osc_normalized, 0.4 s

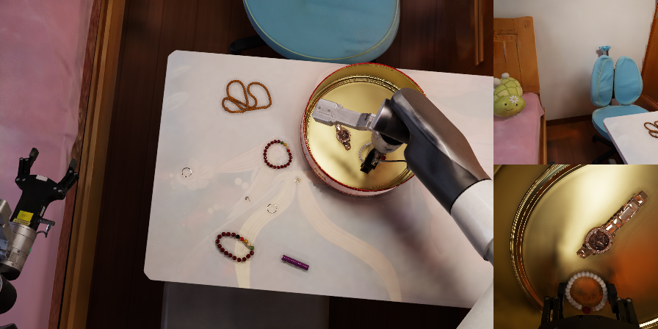R 480 -226 27, 0 0 -100, 94 -33 0, 55. L 374 391 181, 94 -17 -28, -17 -99 3, 69. Camera 216 14 1303, 16 2 -99, 10 -100 0

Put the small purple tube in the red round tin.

[-0.004, 0.002, 0.006, -0.003, 0.001, -0.004, -0.98, 0.000, 0.000, 0.000, 0.000, 0.000, 0.000, -1.00]
